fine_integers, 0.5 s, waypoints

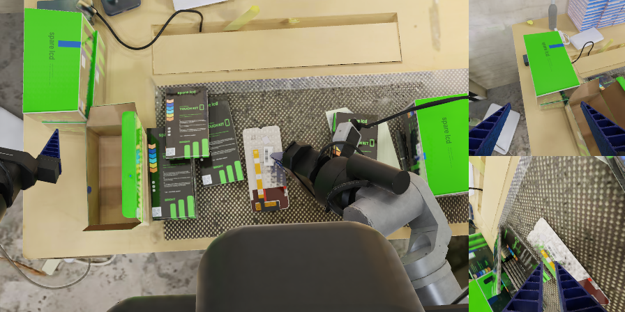R 293 -69 42, 45 45 -77, -54 -55 -64, 19. L 337 334 229, 77 -18 -61, -25 -97 -3, 103. Camera 133 20 1135, 15 -1 -99, -6 -100 0
29258,-6890,4202,-22959,9414,-3472,1867,33655,33406,22937,27154,-3641,13485,10340

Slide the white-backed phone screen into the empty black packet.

26410,-5547,4323,-29483,2339,-1725,8197,33655,33406,22937,27154,-3641,13485,10340
